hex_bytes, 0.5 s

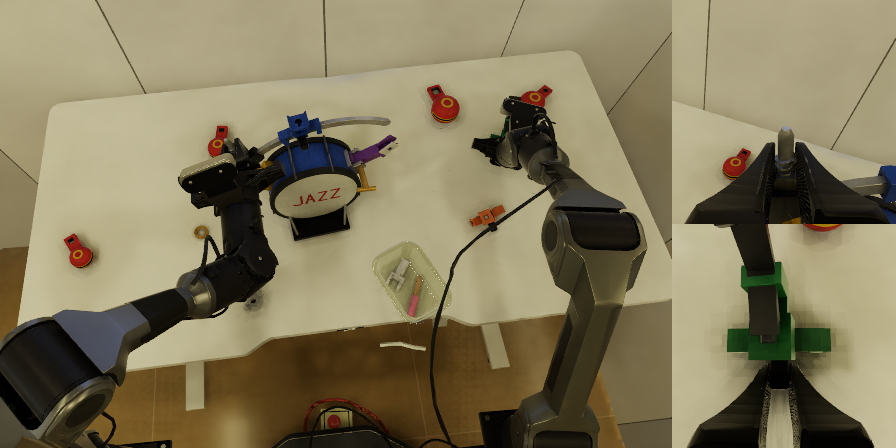R 338 853 560, 14 87 47, 96 1 -29, 13. L -162 641 432, -19 16 97, 93 -28 23, 14. Camera 868, 0 90 43, 100 1 0

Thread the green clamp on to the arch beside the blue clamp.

8987CD67C8437E27F9FFF800800800800800800FFF
